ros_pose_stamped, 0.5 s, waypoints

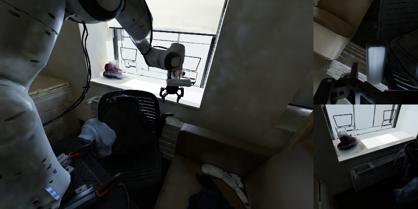R 670 -52 113, -2 -3 -100, -71 70 -1, 88. Camera 26 -420 498, 70 52 -48, 63 -78 7
pose: {position: {x: 0.6697, y: -0.0515, z: 0.1127}, orientation: {x: 0.385, y: -0.923, z: 0.009, w: 0.014}}
gripper: {position: 0.0880}

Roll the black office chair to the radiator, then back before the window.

pose: {position: {x: 0.6880, y: -0.0361, z: 0.0079}, orientation: {x: 0.412, y: -0.911, z: -0.001, w: 0.002}}
